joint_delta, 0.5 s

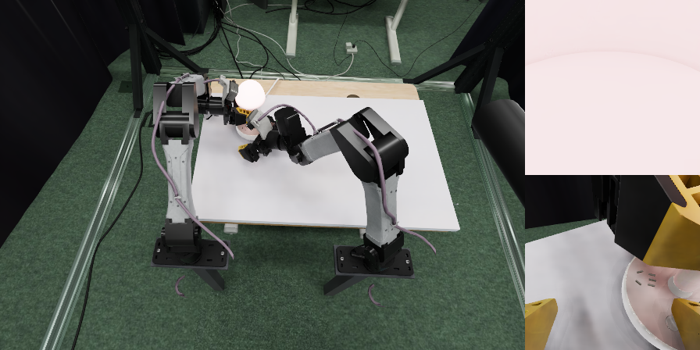R joints 38 119 57 32 -21 -14, 369 110 46, 42 78 -47, 89 -46 2, 94. L joints 3 143 107 -72 87 107, 446 107 97, 3 -100 -6, -100 -3 2, 46. Camera -190 47 824, 48 2 -88, 4 -100 0

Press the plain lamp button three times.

R500501504460500497500 L500501500500500500499
